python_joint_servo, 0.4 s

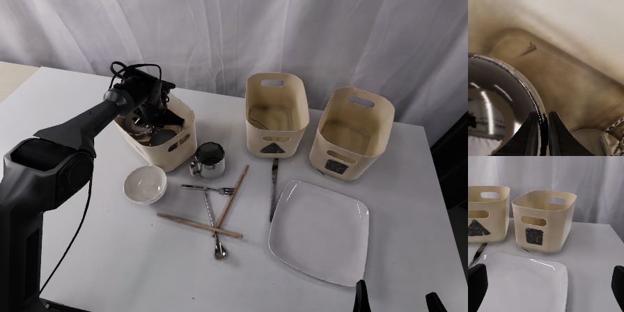R joints -3 0 1 -7 12 6, 184 -287 191, 99 5 -12, 6 -100 3, 100. L joints -8 134 -116 12 60 -8, 539 292 74, 29 19 -94, 0 -98 -20, 8. Camera 83 -45 641, 56 13 -82, 22 -98 0
right.servo_j([-0.049, 0.000, 0.011, -0.114, 0.211, 0.101])
right.gripper.move(0.100)
left.servo_j([-0.146, 2.337, -2.022, 0.211, 1.048, -0.142])
left.gripper.move(0.008)

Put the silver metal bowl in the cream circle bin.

left.servo_j([-0.150, 2.330, -2.026, 0.212, 1.041, -0.140])
left.gripper.move(0.000)
